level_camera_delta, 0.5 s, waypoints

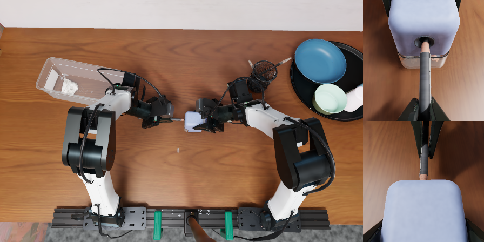R 62 836 296, -83 56 2, 4 2 100, 57. L -37 846 300, 78 63 -7, -7 -3 -100, 8. Camera 895, 1 94 33, 100 -1 0

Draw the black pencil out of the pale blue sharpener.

R502500504501503499459 L484499508503500499492
